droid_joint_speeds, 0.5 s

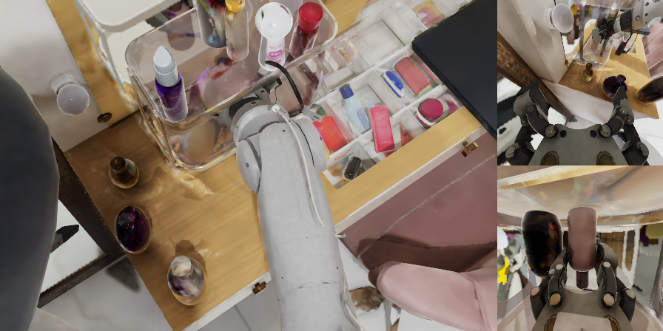R joints -43 -90 40 -48 115 12 -20, 562 107 78, 54 63 -56, -76 65 1, 50. L joints 138 -83 -90 -115 86 -6 19, 257 232 127, 96 -15 -24, -15 -99 3, 121. Camera 147 -145 953, 32 16 -93, 45 -89 0

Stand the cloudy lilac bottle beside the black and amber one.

[0.02, -0.03, 0.00, 0.07, -0.01, 0.01, 0.03, 0.93, 0.00, 0.00, 0.00, 0.00, 0.00, 0.00, 0.00, 0.00]
